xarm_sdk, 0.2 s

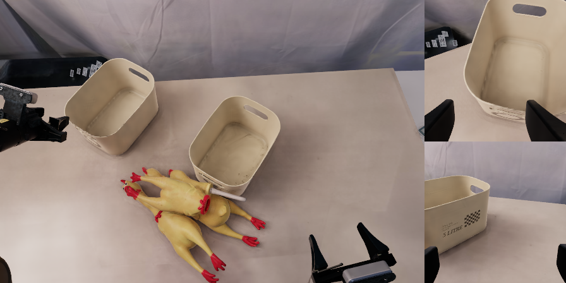R 179 -274 200, 97 15 -22, 16 -99 6, 100. L 491 355 229, 68 -26 -69, -39 -92 -4, 61. Camera 71 -3 905, 44 -3 -90, -6 -100 0
right.set_servo_cartesian([179.1, -273.6, 200.5, 165.0, -77.1, 24.0])
right.set_gripper_position(850)
left.set_servo_cartesian([491.0, 354.7, 228.9, -176.3, -46.5, -25.9])
left.set_gripper_position(523)

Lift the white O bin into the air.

left.set_servo_cartesian([520.3, 360.8, 216.8, -181.2, -48.1, -24.9])
left.set_gripper_position(516)
